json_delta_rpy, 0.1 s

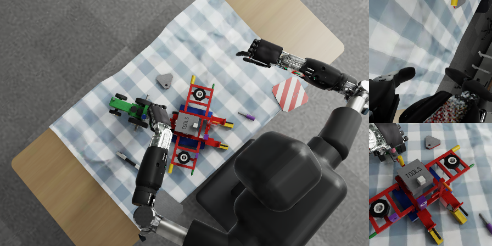R 393 -286 141, 65 33 -68, 53 44 72, 42, tips 16 18 146, -1 83 140, -2 40 81, -17 39 79, -33 39 78. L 474 106 85, 39 17 -91, 42 -91 1, 14, tips 4 33 145, 19 73 135, 14 40 79, 28 40 75, 44 41 72. Camera 292 112 1104, 7 -7 -99, -70 -72 0

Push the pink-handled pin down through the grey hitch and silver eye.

{"right": {"grip": 0.49, "thumb": {"thumb_x": -0.1, "thumb_y": -0.9, "thumb_z": 0.1}}, "left": {"position": {"x": 0.7, "y": 0.3, "z": 0.9}, "grip": 0.00}}
